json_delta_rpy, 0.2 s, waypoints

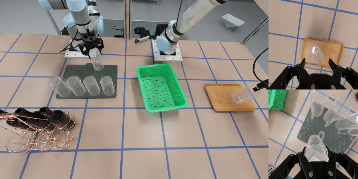R 248 -196 162, 2 5 -100, 50 -87 -3, 74. L 493 813 169, 0 -1 -100, 16 -99 1, 87. Camera 819 22 710, -50 6 -86, 2 100 6

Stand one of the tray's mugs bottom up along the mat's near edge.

{"right": {"position": {"x": -8.2, "y": -13.6, "z": -32.5}, "rotation": {"roll": -2.7, "pitch": 1.1, "yaw": 1.6}, "grip": 0.38}, "left": {"position": {"x": -1.3, "y": 1.0, "z": -6.0}, "rotation": {"roll": 0.3, "pitch": -0.1, "yaw": 0.1}, "grip": 1.00}}
